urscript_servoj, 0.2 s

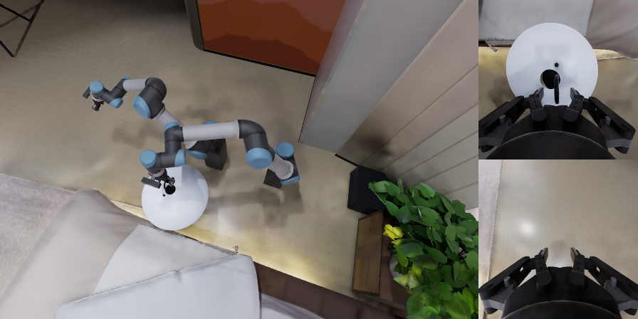R joints -278 -47 74 -145 -87 -5, 27 -1104 207, -2 -47 -88, -100 4 0, 50. L joints -243 -59 54 -87 -88 -62, 448 -326 389, 4 0 -100, -2 -100 0, 60. Camera 734 191 1629, -39 -13 -91, -31 95 0
servoj([-4.8475, -0.8247, 1.2924, -2.5223, -1.5214, -0.0891]) # right
rq_move(105) # right
servoj([-4.2409, -1.0251, 0.9501, -1.5144, -1.5409, -1.0845]) # left
rq_move(75) # left

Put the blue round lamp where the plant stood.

servoj([-4.2398, -1.0207, 0.9495, -1.5130, -1.5410, -1.0840]) # left
